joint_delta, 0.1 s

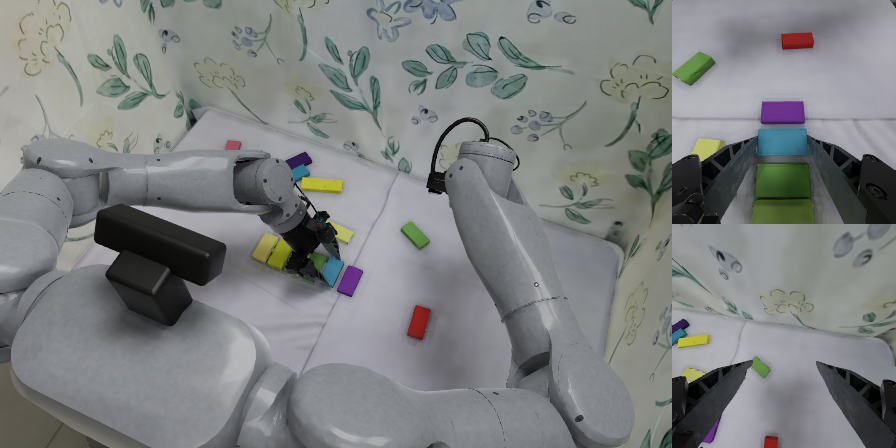R joints -39 -41 34 -94 105 51 -49, 553 -203 190, 53 7 -84, 15 -99 1, 78. L joints 35 -57 -2 -78 -28 23 -41, 396 0 20, 0 -53 -85, -100 0 0, 58. Camera -103 -235 1032, 50 22 -84, 40 -92 0

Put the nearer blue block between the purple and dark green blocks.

L504496502509502494502513
